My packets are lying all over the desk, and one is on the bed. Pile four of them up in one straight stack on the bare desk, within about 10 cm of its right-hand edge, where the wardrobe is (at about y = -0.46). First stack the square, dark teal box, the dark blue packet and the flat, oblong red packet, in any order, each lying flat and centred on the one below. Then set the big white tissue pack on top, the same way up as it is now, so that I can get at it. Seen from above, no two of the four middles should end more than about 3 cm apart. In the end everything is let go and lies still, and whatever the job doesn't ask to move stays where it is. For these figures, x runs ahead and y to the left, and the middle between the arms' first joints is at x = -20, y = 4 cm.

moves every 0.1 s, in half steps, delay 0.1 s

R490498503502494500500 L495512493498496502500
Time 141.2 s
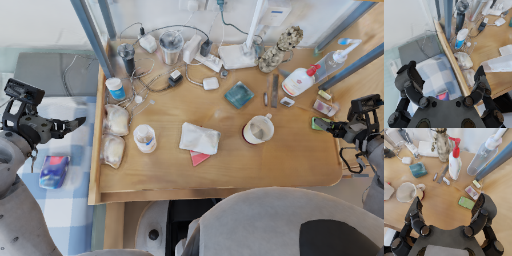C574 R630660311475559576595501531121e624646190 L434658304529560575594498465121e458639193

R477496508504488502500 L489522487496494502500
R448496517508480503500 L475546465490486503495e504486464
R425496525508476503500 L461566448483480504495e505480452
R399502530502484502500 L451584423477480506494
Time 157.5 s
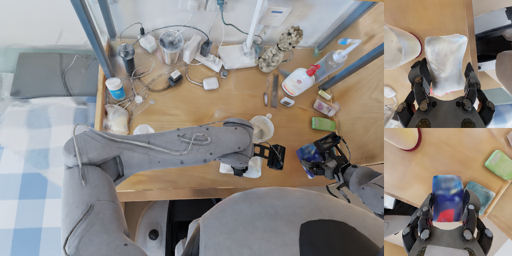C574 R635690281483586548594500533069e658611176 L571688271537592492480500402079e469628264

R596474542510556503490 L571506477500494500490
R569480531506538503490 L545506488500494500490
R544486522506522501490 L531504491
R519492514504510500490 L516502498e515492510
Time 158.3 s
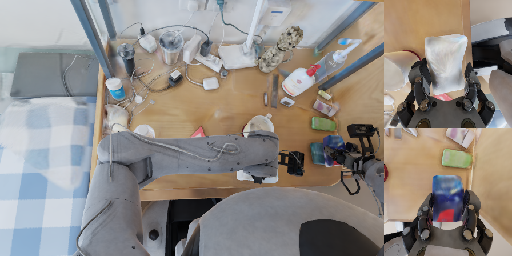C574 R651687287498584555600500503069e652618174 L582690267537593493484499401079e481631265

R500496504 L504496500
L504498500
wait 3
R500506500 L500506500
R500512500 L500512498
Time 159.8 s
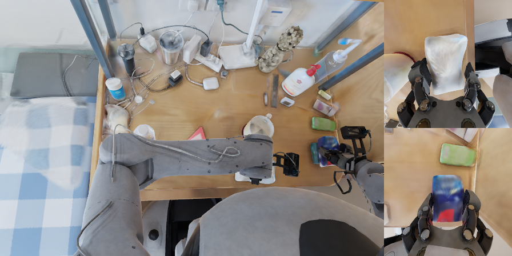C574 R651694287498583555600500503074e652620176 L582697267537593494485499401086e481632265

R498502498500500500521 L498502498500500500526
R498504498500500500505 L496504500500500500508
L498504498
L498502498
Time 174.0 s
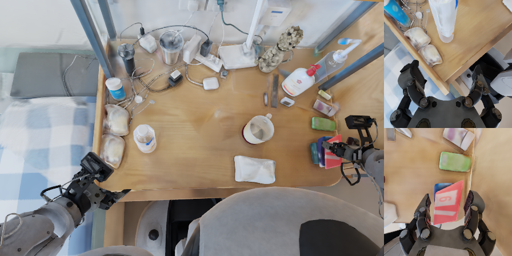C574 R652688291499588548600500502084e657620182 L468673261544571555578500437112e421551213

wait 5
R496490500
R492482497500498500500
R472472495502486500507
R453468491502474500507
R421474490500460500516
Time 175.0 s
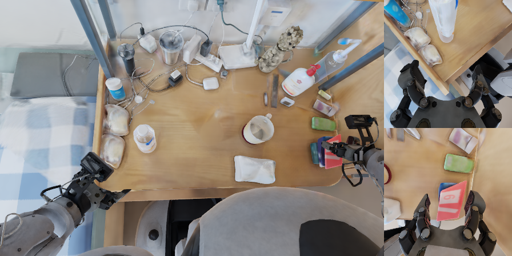C574 R646683291494587549599501512090e658619182 L468673261544571555578500437112e421551213

R398480490500448500513
R385492487498442500520
R381502484498440498514
R381506480498436498513
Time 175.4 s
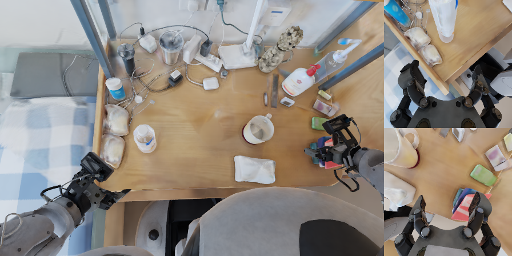C574 R624681288476587542587500549114e663615187 L468673261544571555578500437112e421551213

R384506474496436498507
R395506467496438496500e535494572
R399504460498436496500e527496573
R408502451500438498500
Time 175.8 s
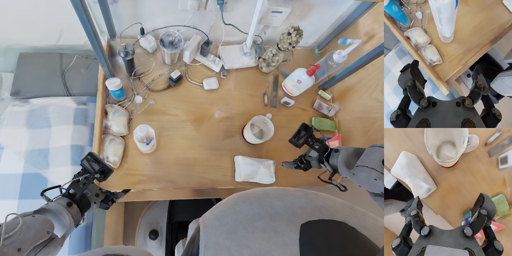C574 R601683281461589525556501583120e670613200 L468673261544571555578500437112e421551213

R417500444500438496500
R431498445500446498500
R442496454500454498500
R463498470500470498500
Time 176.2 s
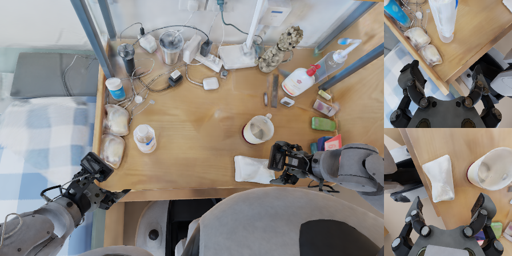C574 R587683269457590508519501598120e672614210 L468673261544571555578500437112e421551213

R474494483502482502500
R489498493502492500500
R494500497
hold
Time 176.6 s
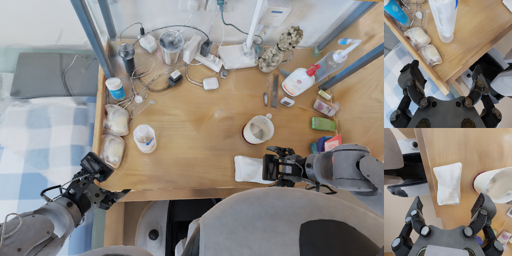C574 R583683267456590505512500599120e671617212 L468673261544571555578500437112e421551213

hold
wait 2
R498506498
R498514500
R494532499
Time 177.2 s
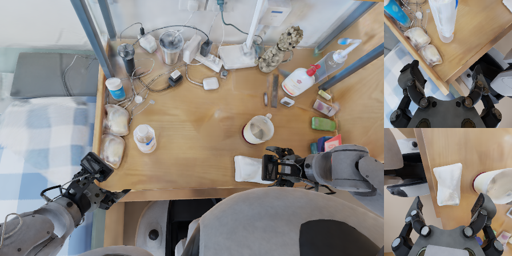C574 R583684267456590505511500599120e670619212 L468673261544571555578500437112e421551213

R490546499
R488552497498502502500
R486552497
R490542497
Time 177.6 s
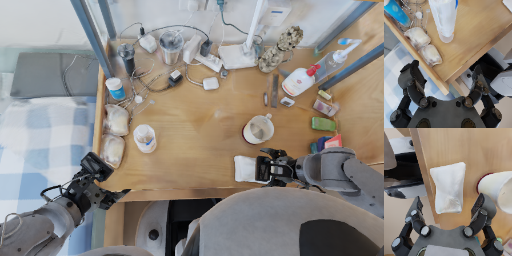C574 R581694267456590506512500599120e667623210 L468673261544571555578500437112e421551213

R492532497
R496520500
R498512500
R500506500500500500460
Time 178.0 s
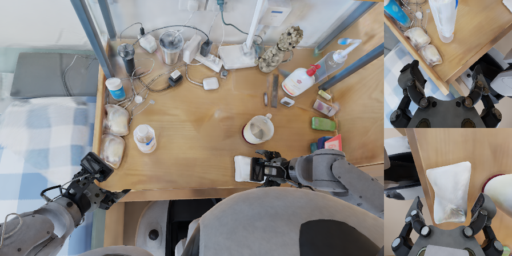C574 R580698267456590505512500599120e665626209 L468673261544571555578500437112e421551213

R500504500500500500460
R500502500500500500460
R500500500498500500470
R500502500498500500478
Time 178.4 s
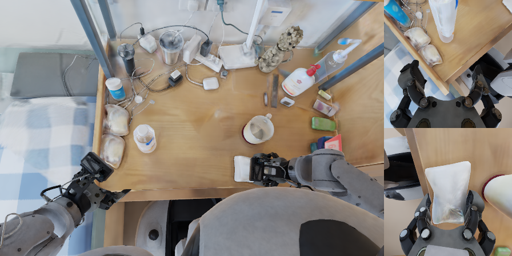C574 R580698267456590505512500599080e664627209 L468673261544571555578500437112e421551213

R500502500500500500480
R500502498500502500481
R502502498500500500481
hold
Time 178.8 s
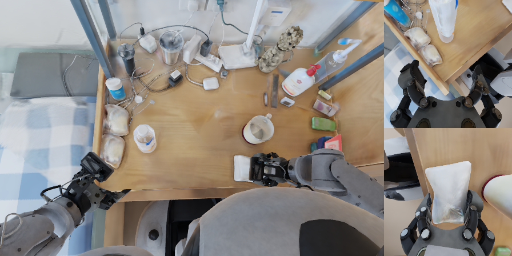C574 R580698267456589506512500599079e664627209 L468673261544571555578500437112e421551213

hold
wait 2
R500490500
R500480500
R516464502500504498490
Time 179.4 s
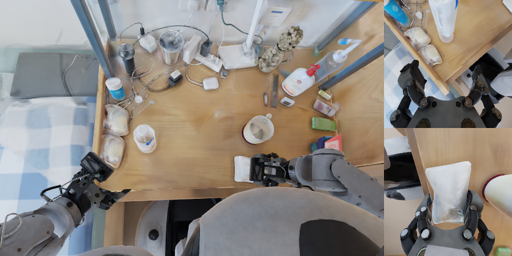C574 R581698267456590504512501599079e666625209 L468673261544571555578500437112e421551213

R528450503501508494490
R566460507500516484490
R594472507498524480490
R617482512493534471490
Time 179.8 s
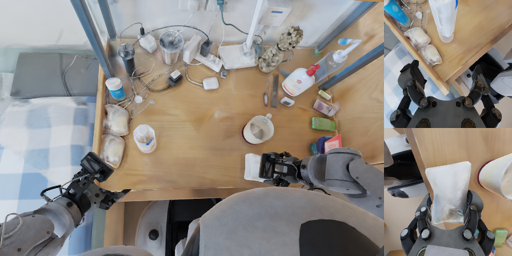C574 R593690268465593508526501597079e671616210 L468673261544571555578500437112e421551213

R625484514489540469490
R614472527489548473490
R603462536488556475490e508482505
R586456543493560485490e501496494
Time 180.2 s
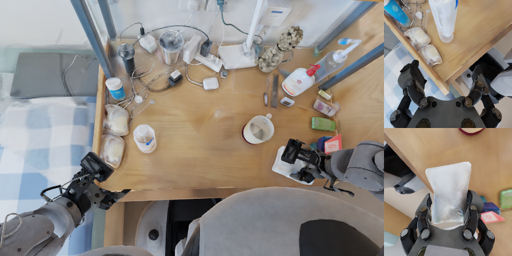C574 R618686272489599506559502581079e676605209 L468673261544571555578500437112e421551213

R578452548499562494490
R574456544506564503490
R568458541515564508490e476524435
R569468529525562513490e463522410
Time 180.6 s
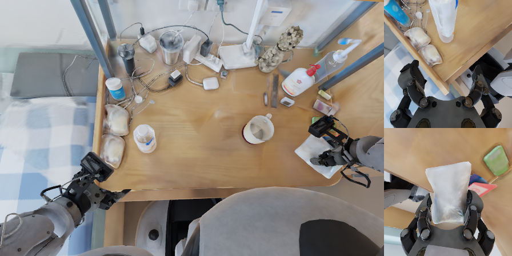C574 R633677281493599513589500546079e672608201 L468673261544571555578500437112e421551213

R572476521531556511490
R567484509531550509490
R560486508533544507490
R540492502526532505490e452508437
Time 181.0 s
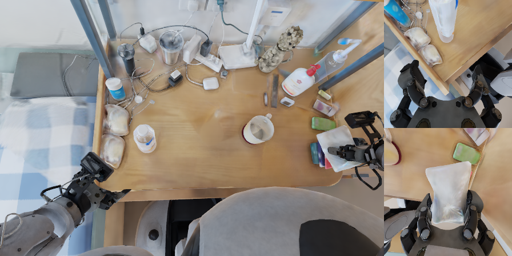C574 R648673285496592538599499512079e663613185 L468673261544571555578500437112e421551213

R524496498516520504490e472498463
R508496499506508501490
R502496502
R498494504
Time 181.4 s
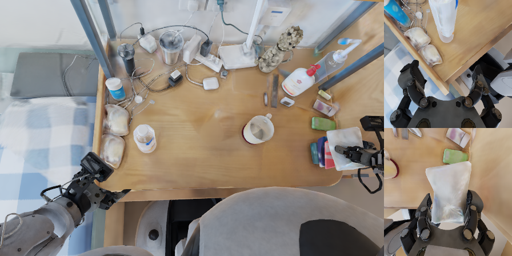C574 R651673284499590544600500502079e658614178 L468673261544571555578500437112e421551213

R498496504
R498496504
R498496504
R498496502
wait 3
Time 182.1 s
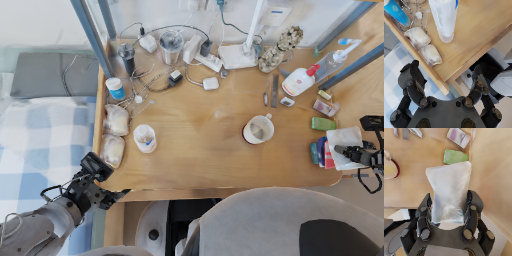C574 R650672285499590544600500503079e658614178 L468673261544571555578500437112e421551213

hold
R502506502
R502512502
R500526500
R498536500
R498534498500498502490
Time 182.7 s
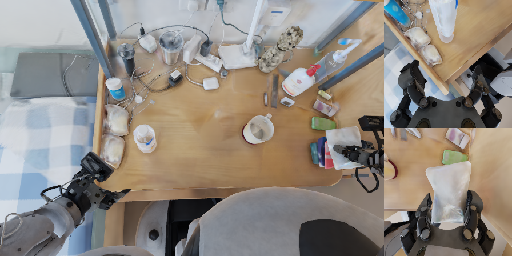C574 R651676285499589545600500502079e658614178 L468673261544571555578500437112e421551213

R498528498
R500518498
R498512498
R498506500
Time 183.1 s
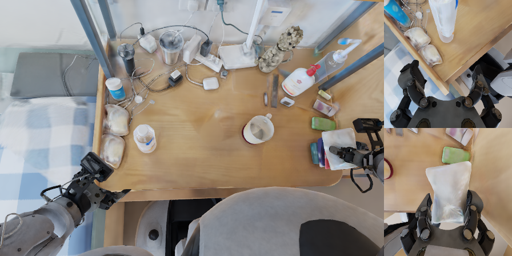C574 R651680285498589545600500503079e658615178 L468673261544571555578500437112e421551213

R498504498
hold
hold
R498502498500500500528
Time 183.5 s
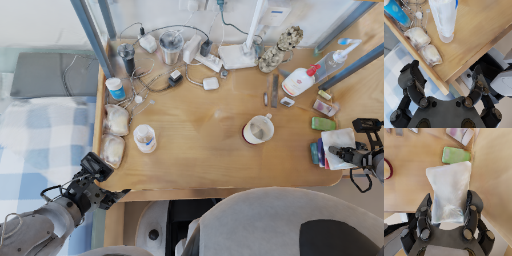C574 R651680285498589545600500503079e658615178 L468673261544571555578500437112e421551213

R498502498500500500528
R498502498498500500521
R498502498498500500505
hold
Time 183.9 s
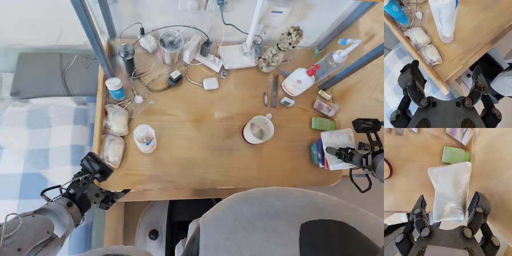C574 R651680285498589545600500503105e658615178 L468673261544571555578500437112e421551213

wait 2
R500490500
R500480500
R502456502
R504440500
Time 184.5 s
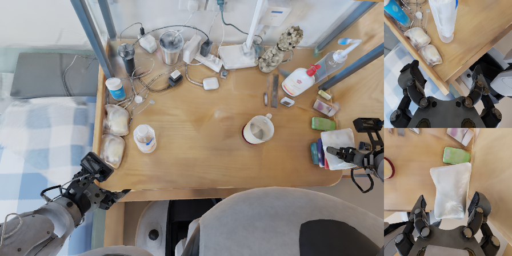C574 R650676285498590544600501503105e658614178 L468673261544571555578500437112e421551213

R504430502
R504430502
R504448504
R504464504
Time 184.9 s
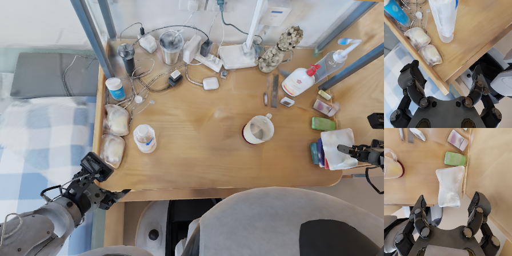C574 R651664285498590544600500503105e658613178 L468673261544571555578500437112e421551213

R502482502e508486499
R502492502e508486499
hold
hold
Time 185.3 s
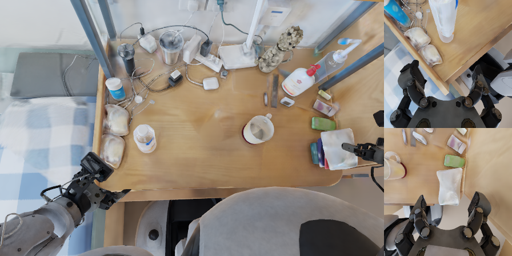C574 R651662285498590544600500503105e659612178 L468673261544571555578500437112e421551213

hold
hold
hold
hold
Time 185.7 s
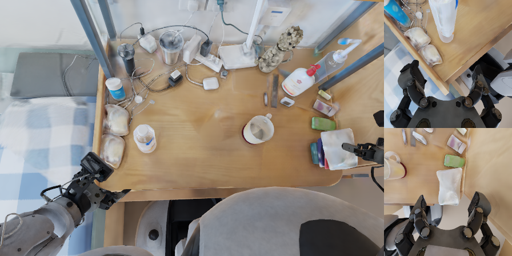C574 R651662285498590544600500503105e659612178 L468673261544571555578500437112e421551213

hold
hold
hold
hold
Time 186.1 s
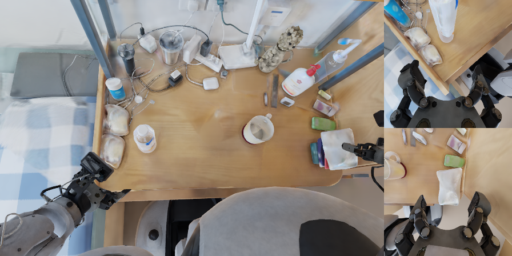C574 R651662285498590544600500503105e659612178 L468673261544571555578500437112e421551213

hold
hold
hold
hold
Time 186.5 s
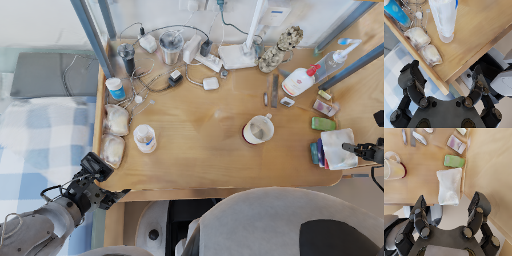C574 R651662285498590544600500503105e659612178 L468673261544571555578500437112e421551213

done
